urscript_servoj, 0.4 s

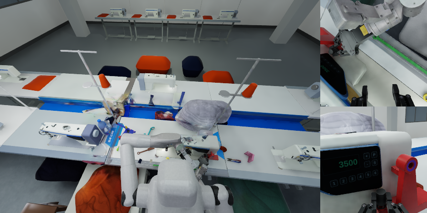R joints -42 15 -20 -112 -3 -25 -57, 295 -320 117, 85 -53 5, -53 -85 -2, 16. L joints -97 14 89 -107 -23 30 -63, 261 -135 231, -5 -41 -91, -49 80 -34, 43. Camera -42 72 1210, 64 0 -77, -1 -100 -1
servoj([-0.7277, 0.2675, -0.3479, -1.9548, -0.0535, -0.4412, -0.9963]) # right
rq_move(195) # right
servoj([-1.6950, 0.2517, 1.5538, -1.8687, -0.4035, 0.5193, -1.0971]) # left
rq_move(100) # left

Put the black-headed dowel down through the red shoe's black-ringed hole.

servoj([-0.7198, 0.2641, -0.3511, -1.9347, -0.0521, -0.4560, -0.9953]) # right
rq_move(251) # right
rq_move(97) # left
